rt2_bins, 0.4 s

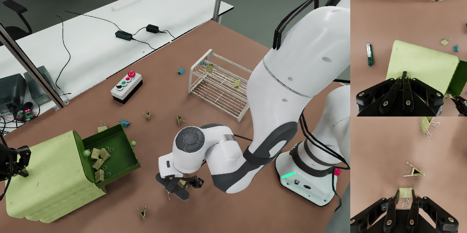R 278 -174 19, 0 0 -100, 98 18 0, 41. L 582 196 234, 0 -1 -100, -1 -100 1, 0. Camera 153 3 780, 40 -39 -83, -70 -72 0

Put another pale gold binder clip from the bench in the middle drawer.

0 144 137 163 133 129 112 252 128 128 128 128 128 128 255
